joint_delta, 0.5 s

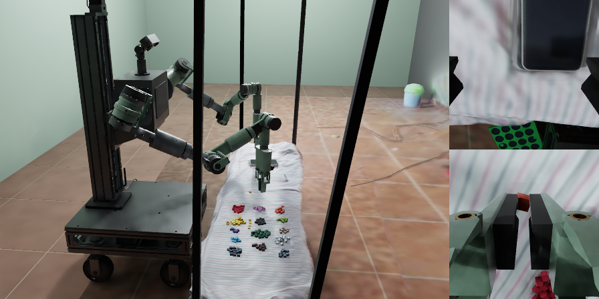R joints 156 -101 -92 -55 8 116 -1, 510 -97 61, -1 0 -100, 48 -88 0, 7. L joints 41 68 -61 -98 -55 119 -62, 467 378 98, 1 0 -100, 9 -100 0, 75. Camera 515 -1774 859, -10 93 -34, 99 11 0

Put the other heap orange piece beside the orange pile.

R507537577600443415691495 L500500500500500500500501
